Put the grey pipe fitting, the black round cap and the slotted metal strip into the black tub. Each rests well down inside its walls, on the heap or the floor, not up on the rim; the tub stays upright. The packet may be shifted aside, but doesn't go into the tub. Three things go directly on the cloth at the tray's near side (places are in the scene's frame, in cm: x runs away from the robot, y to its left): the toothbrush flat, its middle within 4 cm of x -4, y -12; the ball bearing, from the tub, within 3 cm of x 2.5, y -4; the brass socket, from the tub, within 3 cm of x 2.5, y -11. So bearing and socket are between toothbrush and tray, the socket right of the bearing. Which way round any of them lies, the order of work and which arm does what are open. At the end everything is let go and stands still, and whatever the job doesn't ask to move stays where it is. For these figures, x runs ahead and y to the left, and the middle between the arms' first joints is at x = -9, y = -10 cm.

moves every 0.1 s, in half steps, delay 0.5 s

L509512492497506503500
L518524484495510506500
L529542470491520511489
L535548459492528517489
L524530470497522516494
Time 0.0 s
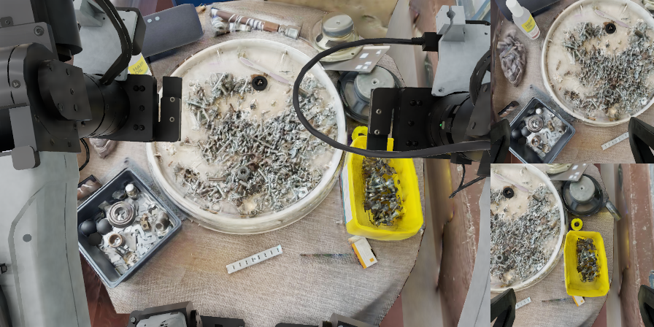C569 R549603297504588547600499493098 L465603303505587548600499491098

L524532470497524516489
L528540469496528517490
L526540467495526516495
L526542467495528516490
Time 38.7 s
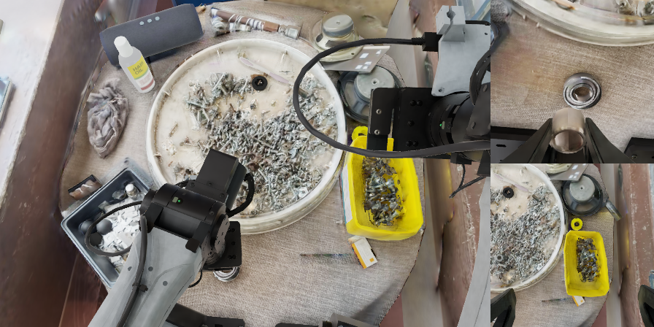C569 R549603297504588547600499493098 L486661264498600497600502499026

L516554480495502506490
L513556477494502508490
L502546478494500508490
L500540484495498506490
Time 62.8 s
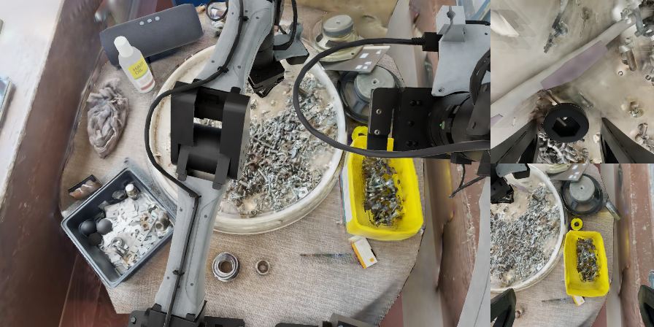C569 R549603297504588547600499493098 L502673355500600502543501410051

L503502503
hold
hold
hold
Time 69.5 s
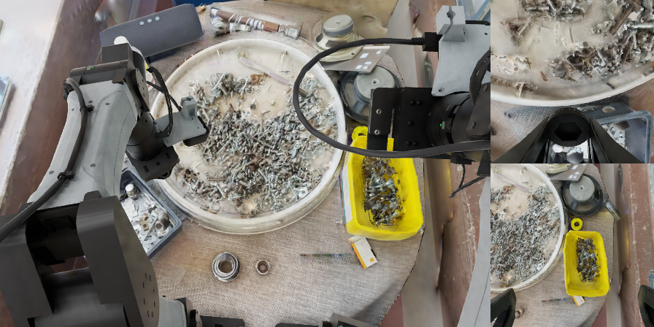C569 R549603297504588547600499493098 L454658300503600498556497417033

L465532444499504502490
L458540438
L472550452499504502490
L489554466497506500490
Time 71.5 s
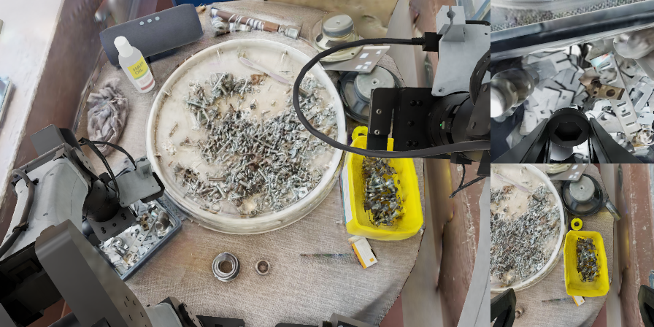C569 R549603297504588547600499493098 L438674284502600501558500418033

L504510488
L501506493
L498504496
L500502497
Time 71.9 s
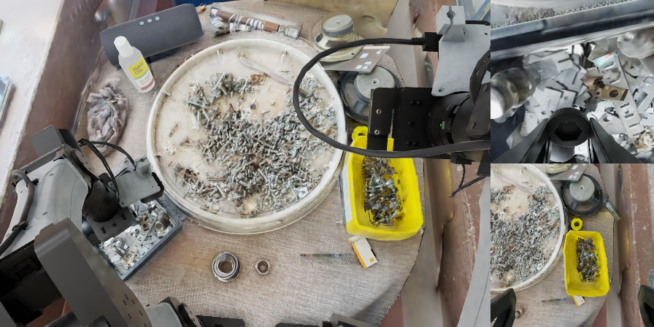C569 R549603297504588547600499493098 L438675283502600501558500418033

hold
hold
hold
hold
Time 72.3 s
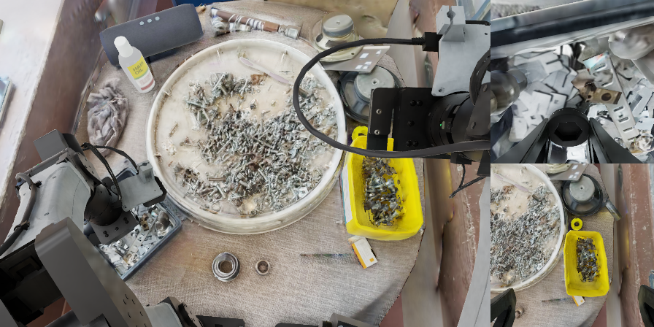C569 R549603297504588547600499493098 L438676282502600500558499418033

L500500500500500500514
L500500500500500500512
L500500500500500500508
hold
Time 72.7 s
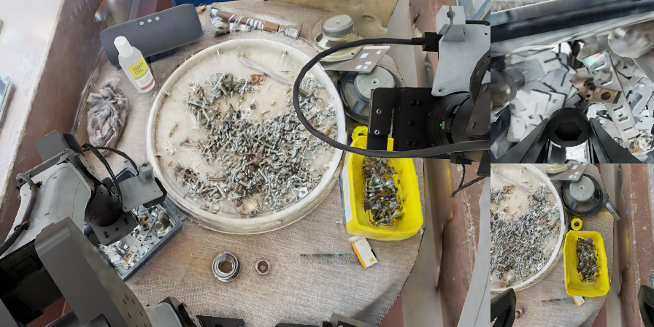C569 R549603297504588547600499493098 L438676282502600499557499418033

hold
hold
L494464511505500504500
L487428520509500508500
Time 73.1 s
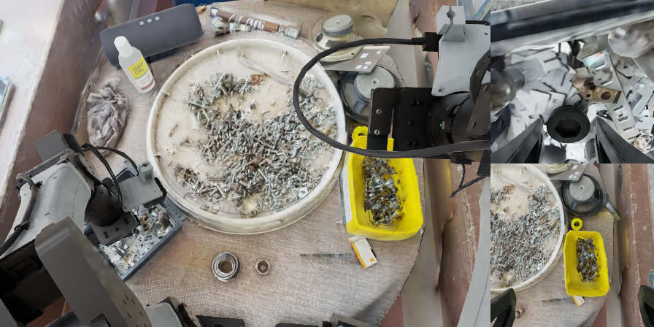C569 R549603297504588547600499493098 L438676282502600499557499418044

L498390537512508507500
L508364557518516509500
L529394569518526507500
L545430578516530503500
L557456576511532499500
L543470555505522497500
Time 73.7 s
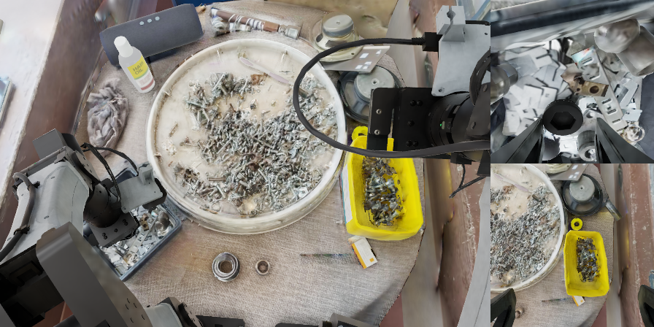C569 R549603297504588547600499493098 L438670282502600498557497418044

L543478558508520496495
L550480566510522498495
L561480580513526497500
L550480569513520497500
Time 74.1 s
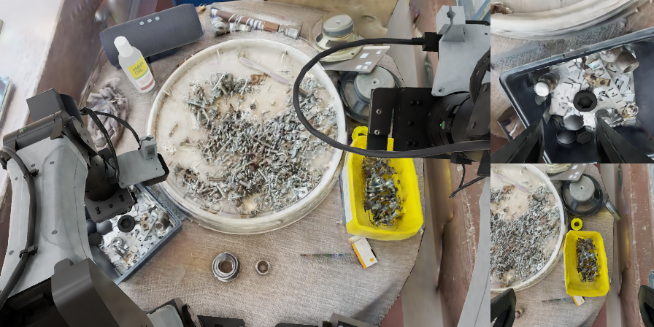C569 R549603297504588547600499493098 L444657293499600504542504410044

L552480570514518496500
L558480575514520496500
L568480585514526496500
L554482567511518496500
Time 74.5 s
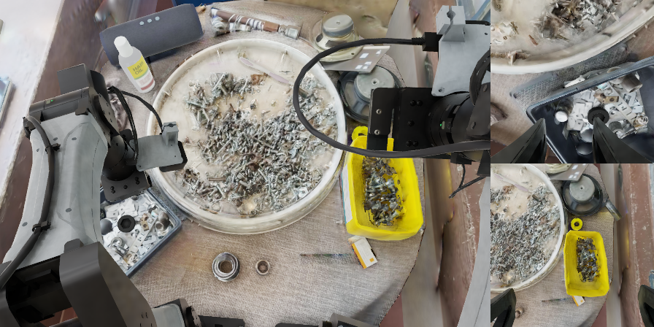C569 R549603297504588547600499493098 L452657300500600504530504405040

L553482565511520496494
L558482572511522496494
L570482582514528496500
L557482564511522496500
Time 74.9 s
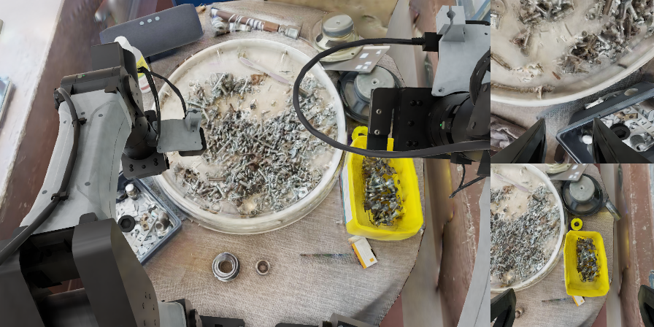C569 R549603297504588547600499493098 L458657309500600507519507402040

L558482562511524496500
L562480570513526497500
L573482579513530497500
L558484559510524498500
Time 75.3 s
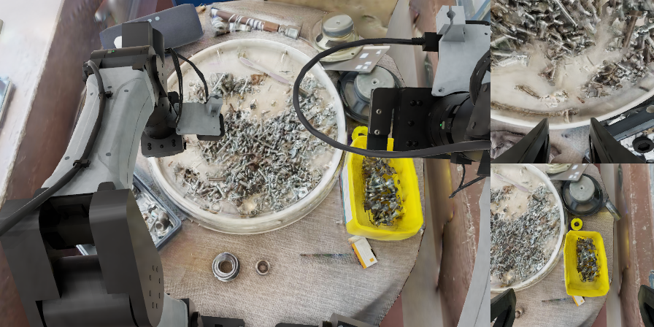C569 R549603297504588547600499493098 L466657319501600510507510401034

L558484559510526498495
L564482564510528498495
L573482572508532499500
L576486569507534501500
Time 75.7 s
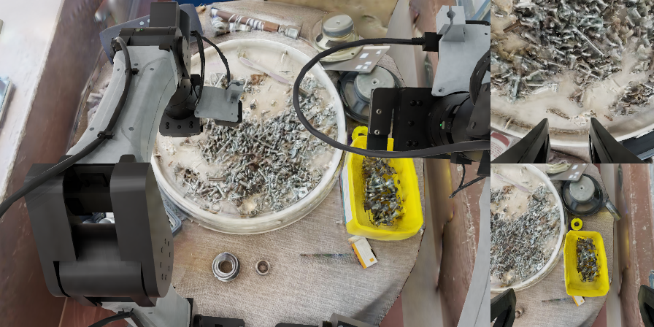C569 R549603297504588547600499493098 L473656327502599512497513401034

L574486570507534501500
L574486570509534502500
L555486550507526501500
L554488548507526501495
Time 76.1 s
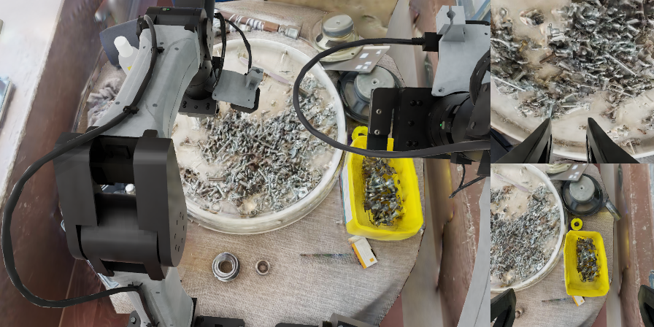C569 R549603297504588547600499493098 L482656339504599516482517403030

L557488554509528502495
L570490566510532503500
L556492545507526503500
L550502540506524502500
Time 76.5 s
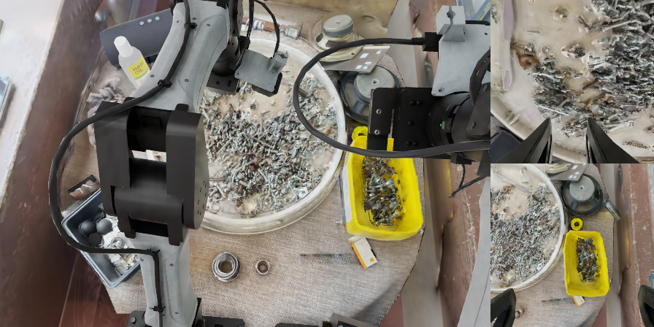C569 R549603297504588547600499493098 L491656348505598518468519407029

L541508538505522504500
L542512544505522504500
L541514535505522504500
L536506526506518502500
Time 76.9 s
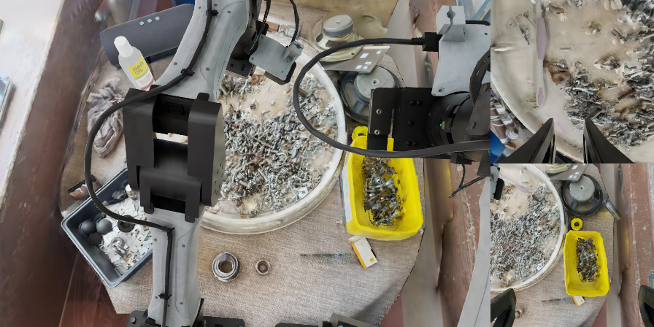C569 R549603297504588547600499493098 L499657357507598520457521412026

L524504514503512503500
L519504508502508501500
L516510505499506502500
L516512503499506502500
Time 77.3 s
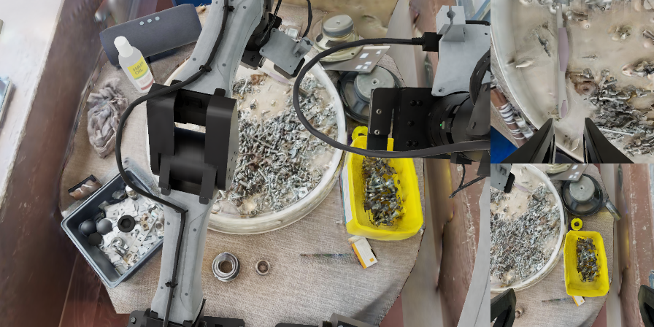C569 R549603297504588547600499493098 L503660364507598521449522417026

L516512503499506502500
L514510501
L514510501
L514506501
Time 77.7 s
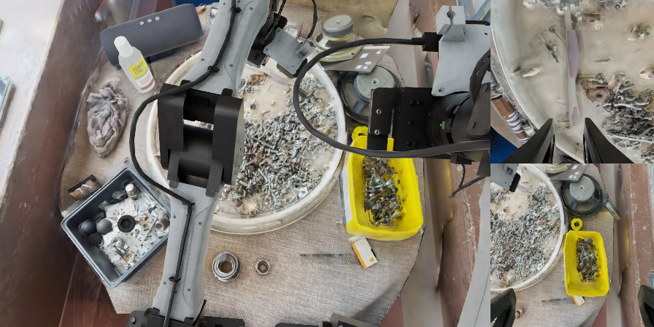C569 R549603297504588547600499493098 L504662365506598521446521418026

L514504501
L514504501
L514504501
L514502501
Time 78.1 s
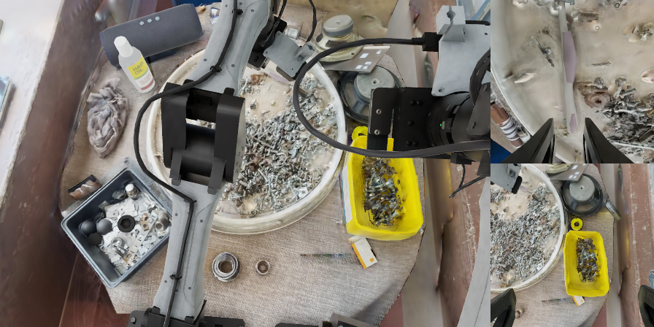C569 R549603297504588547600499493098 L504664365506598519445519418026

L514500501
L514498501
L512496502
L506494502
L500496503
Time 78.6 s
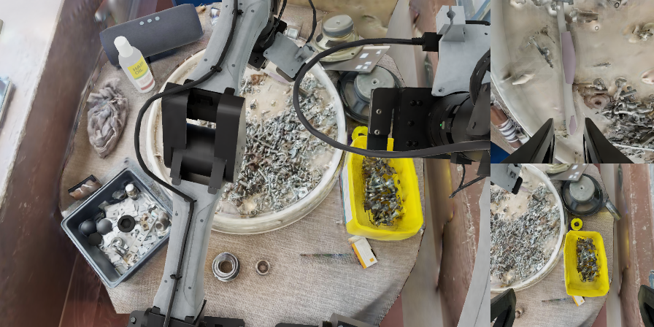C569 R549603297504588547600499493098 L504665365506598519445519419026

L500496503
hold
hold
hold
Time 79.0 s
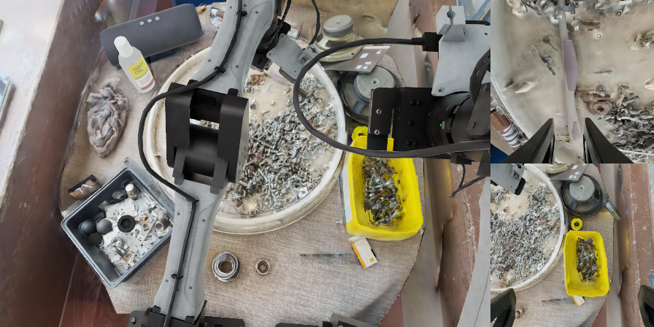C569 R549603297504588547600499493098 L505665365506598519444519419026

hold
hold
hold
hold
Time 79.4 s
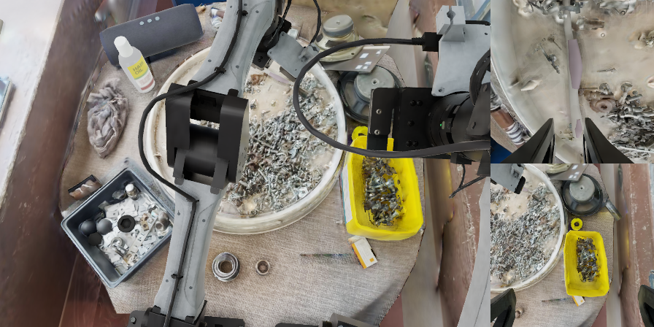C569 R549603297504588547600499493098 L506665365506598520444520420026

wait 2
L502512504
L505522507498498499500
L506532505497496500500
L507532503
L509520505498496499500
L507518501
L504520498496496499500
L502522494
L504522495
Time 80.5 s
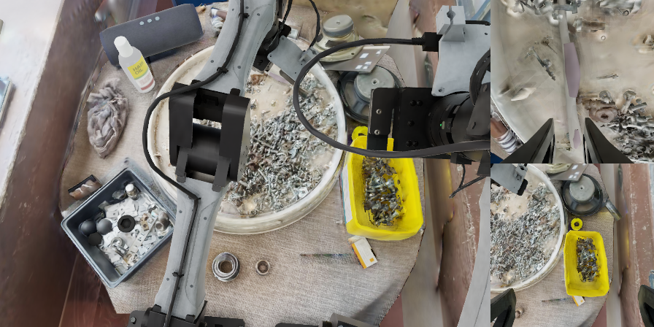C569 R549603297504588547600499493098 L506669366506598518444518419026

L502522494494498501500
L502526491494498501500
L502526494494498501500
L502516491
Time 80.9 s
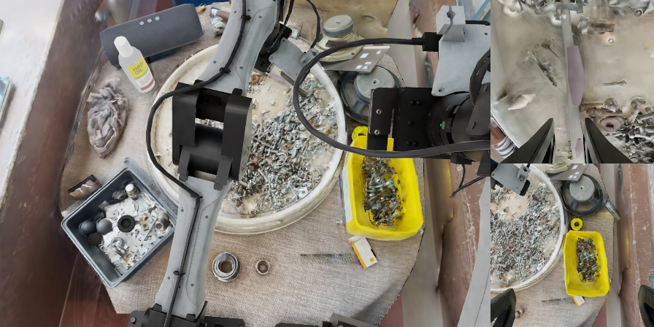C569 R549603297504588547600499493098 L506672366505598517444517419026

L502516494
L502516491
L502514494
L502514491
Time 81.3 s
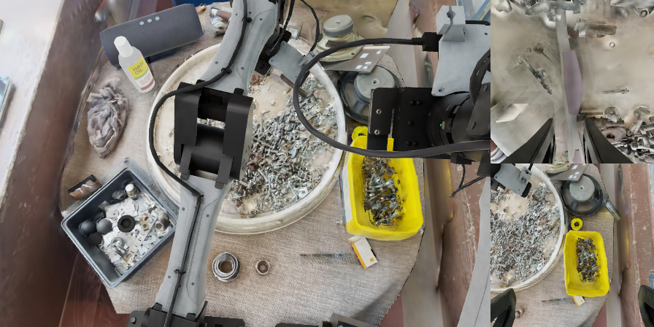C569 R549603297504588547600499493098 L506673366505598517444517419026

L502514494
L502514491
L502514491
L501512493
L501512493
L499510494
L499508494
L499508494
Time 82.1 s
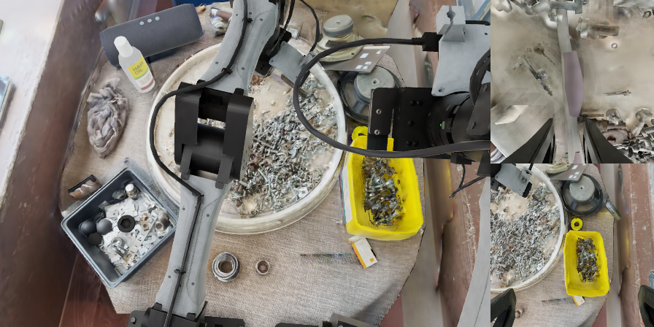C569 R549603297504588547600499493098 L506674366505598517445517418025

L499508494
L499508494
L499508494
L499508494
L499508494
L499508494
L499508494
L499508494497500500475
L499508494497500500475
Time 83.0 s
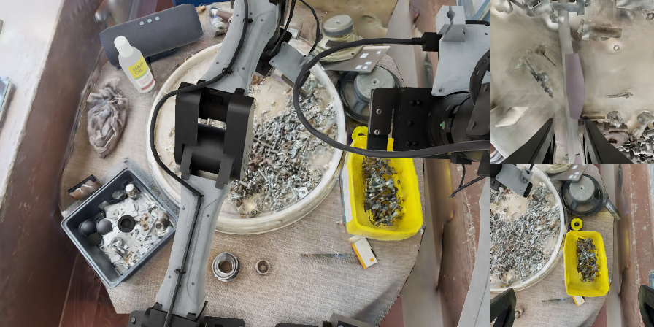C569 R549603297504588547600499493098 L506674366505598517445517418025

L501506498498500499489
L501506498498500499489
L503506500498500499490
L500472490501500498490
L498436483504500498490
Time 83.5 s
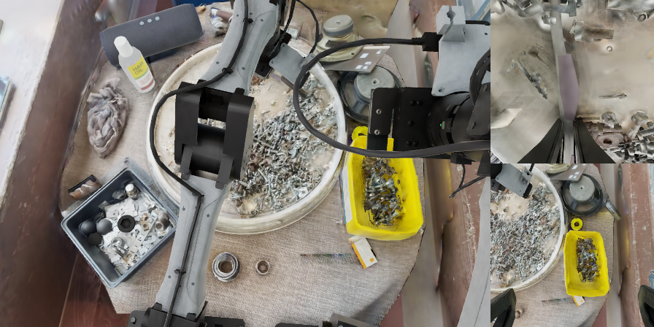C569 R549603297504588547600499493098 L506674365504599515445515418011

L501414480505500497490
L502394478508502496490
L503382480508504496490
L504374485512504494490
L510388510521504493490
L510392523526502490490
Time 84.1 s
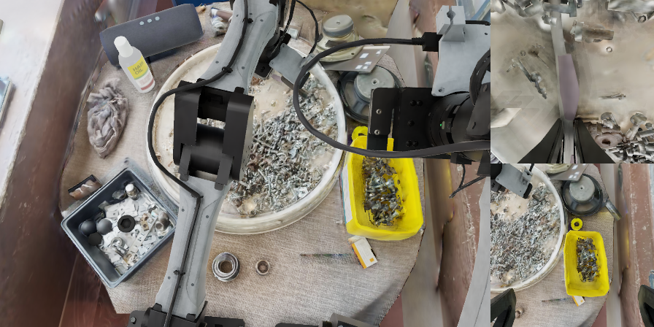C569 R549603297504588547600499493098 L506674364504599515447515417011

L509394528528502491490
L509396528528502491490
L507400526525502492490
L507404523525502492490
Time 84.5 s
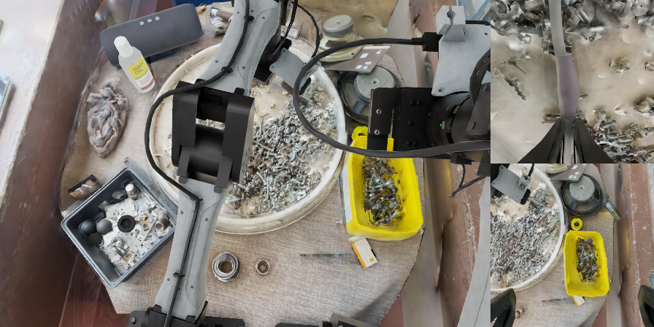C569 R549603297504588547600499493098 L505671357502600506446506416011

L507412523523502493490
L505432517517502495490
L503464513510502498490
L500496503
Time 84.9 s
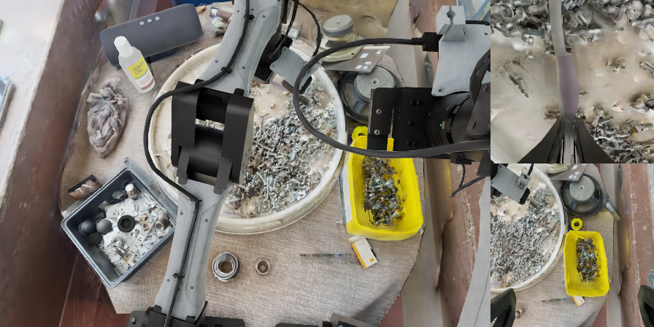C569 R549603297504588547600499493098 L506669357503600508446508416011

L498512496
L497512495
L498512493
L497512495
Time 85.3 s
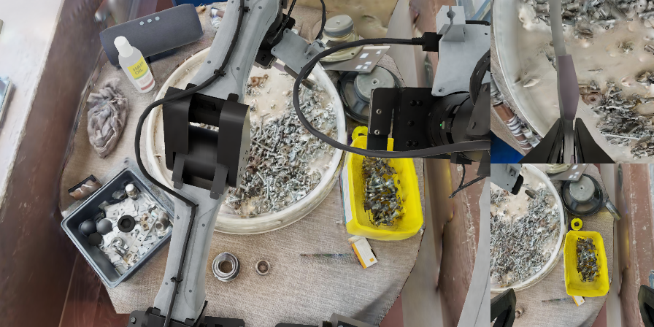C569 R549603297504588547600499493098 L507656361506598519446520418011

L498510496
L498510496
L498508499
L498506499
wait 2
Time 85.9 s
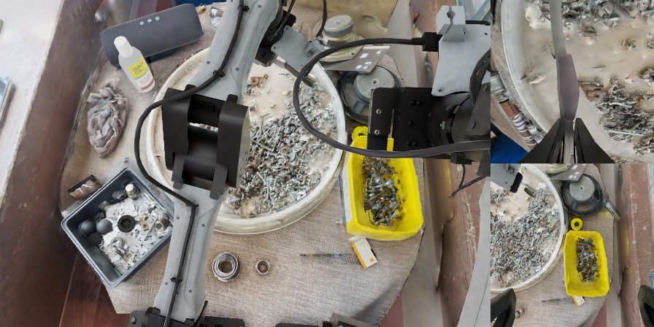C569 R549603297504588547600499493098 L507657361506598519446519418011

L497512482497496500490
L496524461493494499490
L493516435493490499490
L496494425497486497490
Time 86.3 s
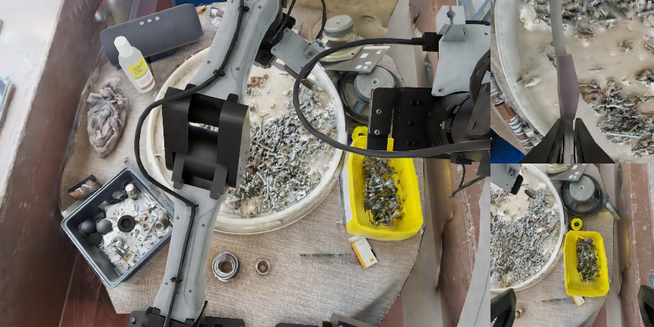C569 R549603297504588547600499493098 L506658360505598517445517418011

L501478426500484497490
L502476424503482497490
L500486423501480498490
L495494417498480499490
L498494442500482497490
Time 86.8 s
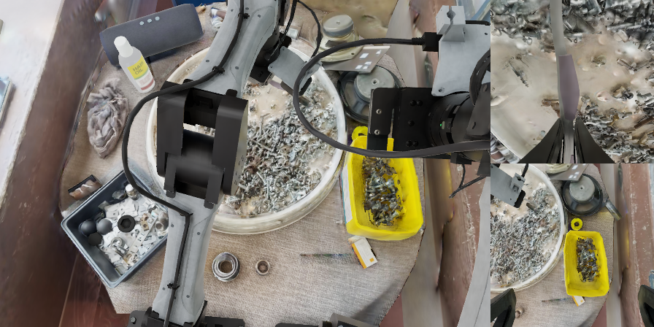C569 R549603297504588547600499493098 L504664350504599510447511416011

L497494443501482498490
L496496438501482498490
L496498419498480499490
L498494445501484498490
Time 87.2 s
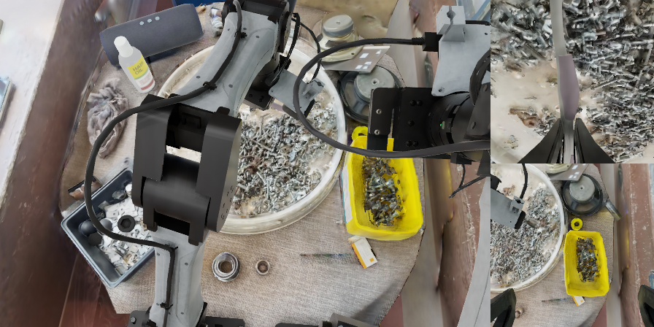C569 R549603297504588547600499493098 L504662334503600509454509412011

L498494445501482498490
L497498436500482500490
L496500419497480500490
L498498445500482500490
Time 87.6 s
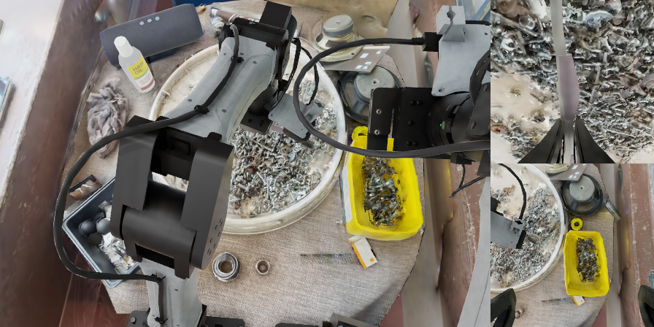C569 R549603297504588547600499493098 L503662324503600507459508409011

L497498446503482500490
L495504437500480500490
L494504421499480502490
L496500448502482501490
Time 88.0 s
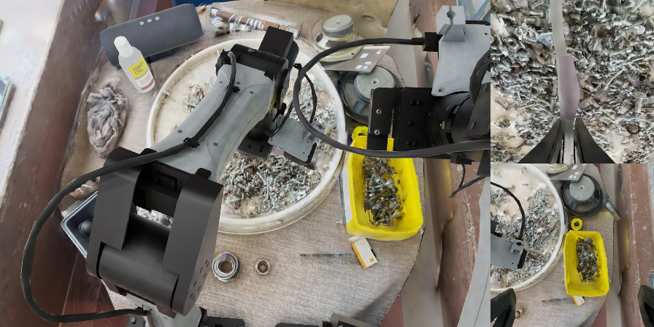C569 R549603297504588547600499493098 L502661310502600505466505406011

L494502447499482502490
L490504436497480503490
L488506419495480503490
L490502436497482503490
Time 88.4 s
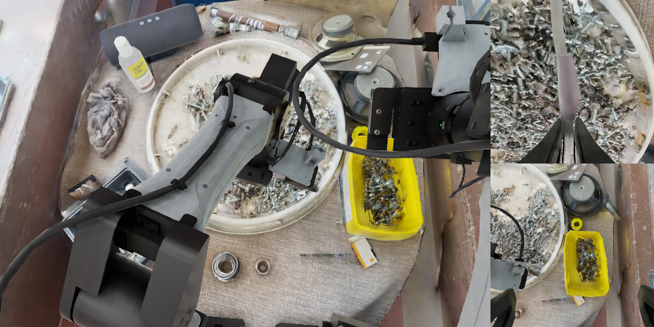C569 R549603297504588547600499493098 L501661300502600504471504404011

L489504434496480505490
L489506427496478505490
L488508416496478505490
L490506443497480503490
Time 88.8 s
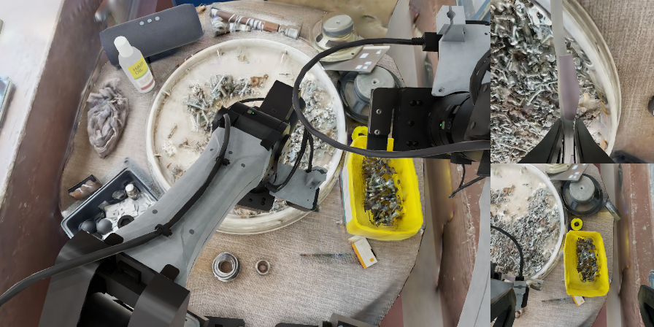C569 R549603297504588547600499493098 L501661290502600503477503403011

L490508443496478505490
L490510433496478505490
L488512416496476505490
L491508444499478504490
